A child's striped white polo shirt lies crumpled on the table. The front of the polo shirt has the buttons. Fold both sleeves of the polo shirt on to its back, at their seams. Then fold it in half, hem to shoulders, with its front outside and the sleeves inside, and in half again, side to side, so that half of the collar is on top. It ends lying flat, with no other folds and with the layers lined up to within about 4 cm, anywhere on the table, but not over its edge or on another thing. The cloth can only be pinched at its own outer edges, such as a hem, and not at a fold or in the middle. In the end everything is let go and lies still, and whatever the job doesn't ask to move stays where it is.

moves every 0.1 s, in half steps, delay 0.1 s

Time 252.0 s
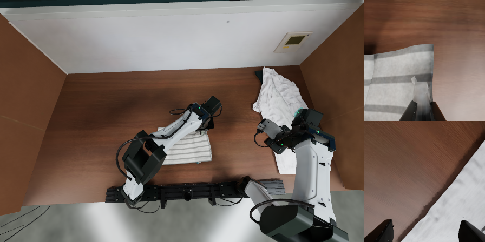C568 R599664290513597521571476566049 L526679313530595511595469509012

L466382475486518446490
L460394476492516445490
L454400478497514441490
L451410482505512439490
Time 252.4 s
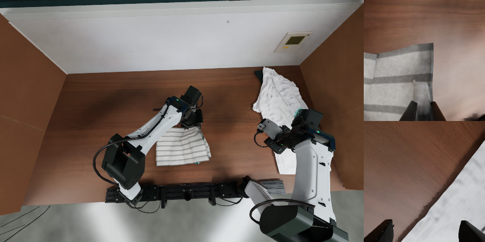C568 R599664290513597521571476566049 L517671311552585499585448512012

L447414485511510438490
L445426486515508439490
L444434488517506441490
L441450491520504442490
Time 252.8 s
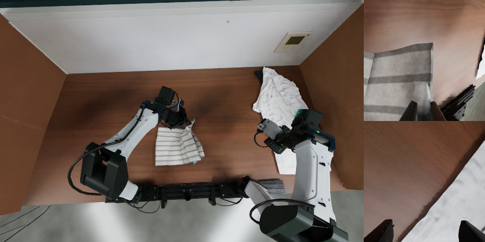C568 R599664290513597521571476566049 L507667311571570501569429513012

L439462493522500444490
L437472494523496448490
L437476492524492452490
L457468491520496463490
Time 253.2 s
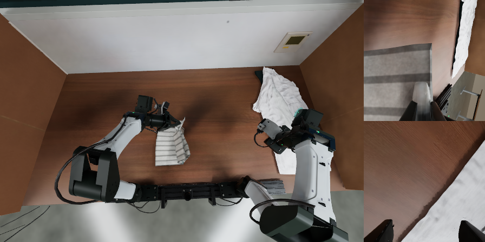C568 R599664290513597521571476566049 L494671313587549510547413513012

L457472489522492468490
L452476495526486471490
L451480491519484475490
L449488491512482481490
